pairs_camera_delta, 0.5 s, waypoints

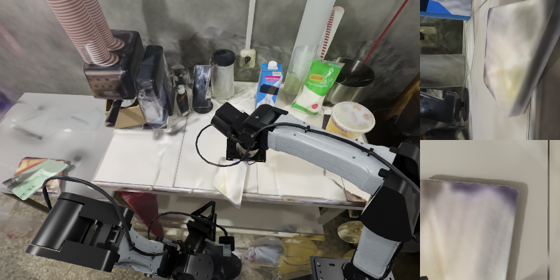R 106 41 669, 8 23 97, 99 5 -9, 63. L 8 218 658, 45 -61 65, 9 76 65, 62. Camera 868, -4 -58 -81

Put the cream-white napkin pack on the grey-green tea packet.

R: position x=+7 y=+12 z=-72 rotation rx=+1.5 ry=-3.1 rz=-4.3 grip=-1 | L: position x=+56 y=+35 z=+15 rotation rx=+9.5 ry=-5.9 rz=-1.8 grip=+1
